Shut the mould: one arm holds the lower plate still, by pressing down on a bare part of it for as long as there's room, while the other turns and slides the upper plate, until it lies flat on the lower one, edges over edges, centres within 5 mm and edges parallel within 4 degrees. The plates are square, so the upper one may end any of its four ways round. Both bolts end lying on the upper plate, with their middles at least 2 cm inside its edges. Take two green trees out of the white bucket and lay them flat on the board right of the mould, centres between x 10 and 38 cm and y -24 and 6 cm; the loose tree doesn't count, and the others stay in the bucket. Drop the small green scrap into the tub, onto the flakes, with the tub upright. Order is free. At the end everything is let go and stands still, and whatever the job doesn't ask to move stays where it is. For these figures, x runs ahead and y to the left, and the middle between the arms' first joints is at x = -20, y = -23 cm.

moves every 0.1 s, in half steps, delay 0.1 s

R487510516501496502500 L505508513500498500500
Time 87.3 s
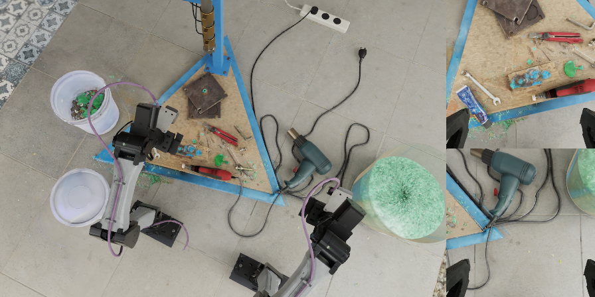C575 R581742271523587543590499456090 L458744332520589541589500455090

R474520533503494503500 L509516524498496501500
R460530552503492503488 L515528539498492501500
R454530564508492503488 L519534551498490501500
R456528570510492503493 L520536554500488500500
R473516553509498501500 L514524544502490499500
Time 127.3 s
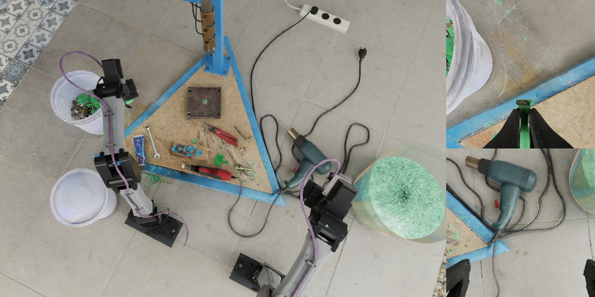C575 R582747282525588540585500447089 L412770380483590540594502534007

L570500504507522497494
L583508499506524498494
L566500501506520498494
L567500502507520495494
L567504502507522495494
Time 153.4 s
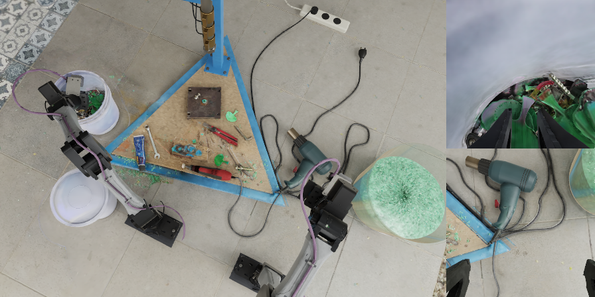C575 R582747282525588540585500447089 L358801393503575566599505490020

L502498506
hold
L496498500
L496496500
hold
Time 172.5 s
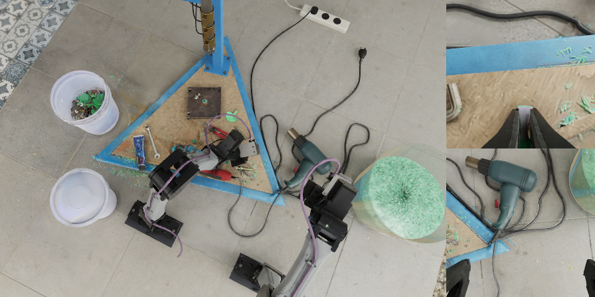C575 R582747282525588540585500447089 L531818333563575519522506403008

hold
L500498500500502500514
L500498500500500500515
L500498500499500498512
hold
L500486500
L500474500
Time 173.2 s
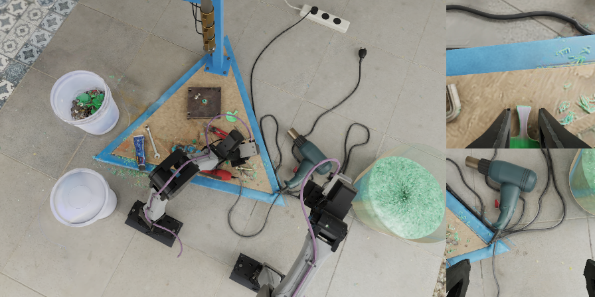C575 R582747282525588540585500447089 L531818333563575518521506402022

L497448499
L499420496
L497414486500506511500
L495422476498512522500
L487450460494518534496
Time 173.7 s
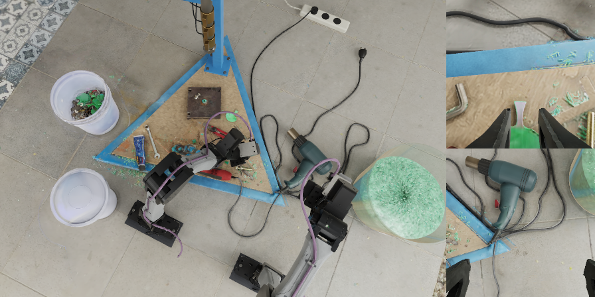C575 R582747282525588540585500447089 L531811331562577516519505402022

L471476447490520547500
L460488445490518548500
L460488451492516546500
L459490460494514541500
L465492475497508531500
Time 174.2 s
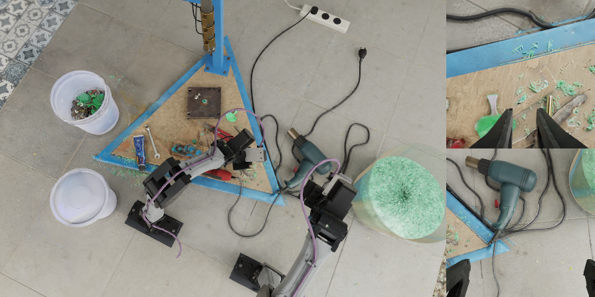C575 R582747282525588540585500447089 L530806322546589505505503400018

L467496480497506527500
L472498483498506524500
L477494483498506524500
L481494484498506524500
L479498484498506524500
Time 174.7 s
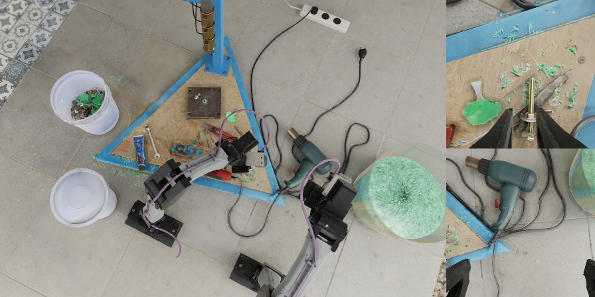C575 R582747282525588540585500447089 L528805318536593500499501400018

L477502485498506524500
L477502490499504520500
L479500495499502515500
L483500500500500511500
L486498503501498508500
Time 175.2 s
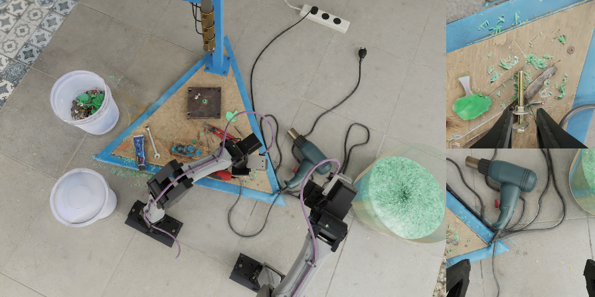C575 R582747282525588540585500447089 L526805315528596497495499400018

L489498504503498507500
L489496504503498507500
L491496505502498506500
L495496504
hold
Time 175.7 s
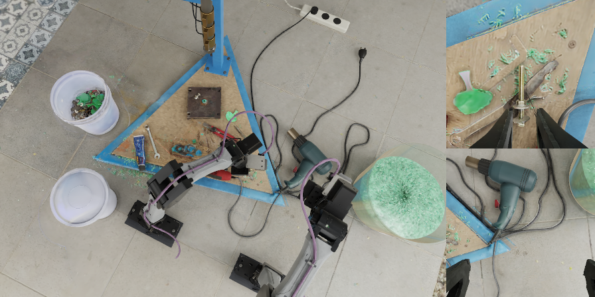C575 R582747282525588540585500447089 L525805316526597498496499400018

hold
hold
hold
hold
L509522501500502500500
L516538503
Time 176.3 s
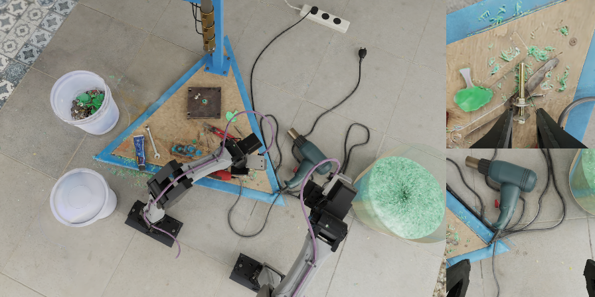C575 R582747282525588540585500447089 L525805316525597498496499400018

L522550502
L522540502
L520530503502502495500
L517524504502502495500
L512524504
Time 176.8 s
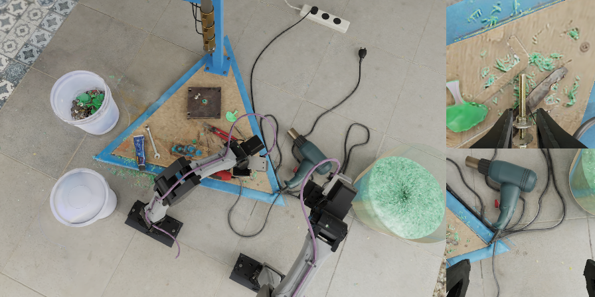C575 R582747282525588540585500447089 L527812316523597497495499400018

L506526500
L504524499
L503524497
L500528494
L497530493
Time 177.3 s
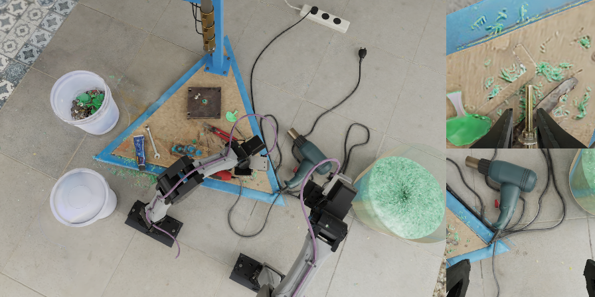C575 R582747282525588540585500447089 L529815317525597498495500400018

L497524493
L497518493
L497512493
L497512493
L495512491
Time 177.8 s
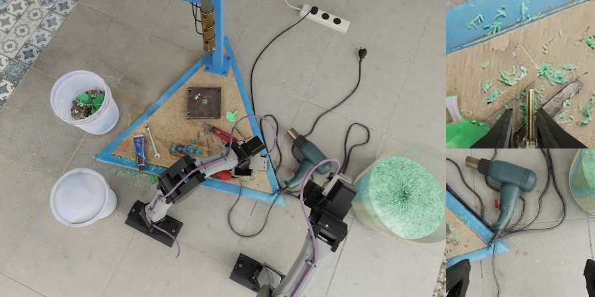C575 R582747282525588540585500447089 L529817317525597498495500400018

L495512491
L495510493
L500504496
hold
hold
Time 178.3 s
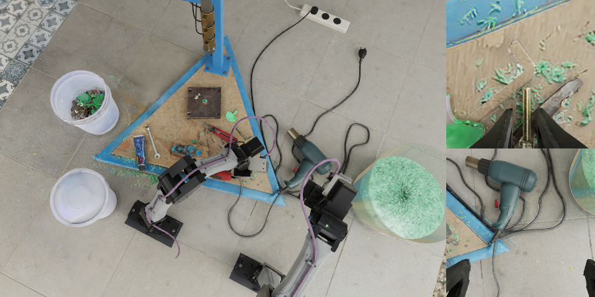C575 R582747282525588540585500447089 L528818316525597498495499400018

hold
hold
hold
L499500498500500500482
L499502498500500500482
L499500498500500500495
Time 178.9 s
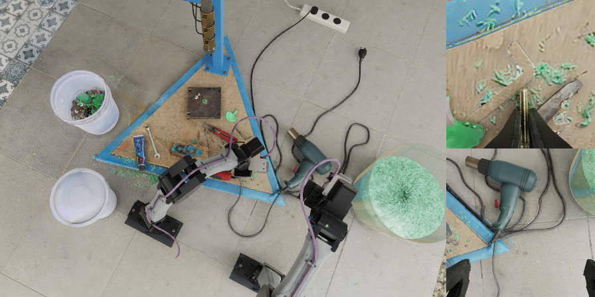C575 R582747282525588540585500447089 L528818316525597498494500400006

L500500500500500500495
L499500498500500500495
L500500500
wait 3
L498488501
L498478501
L489452517500496500495
L481428535500490500495
L469408565501482497495
L462392593504474494495
L457406602504470494495
